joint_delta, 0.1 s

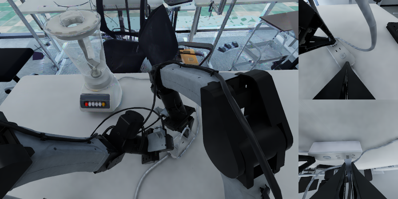R joints 26 127 97 -90 14 -16, 286 -131 60, -34 -43 -84, 74 -67 5, 13. L joints -36 100 30 29 39 30, 231 -67 43, 11 -85 -51, -99 -11 -2, 0. Camera 83 -23 536, 58 6 -81, 8 -100 -2

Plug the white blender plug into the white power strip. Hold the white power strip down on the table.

R497510506495495501487 L494509492498480490500
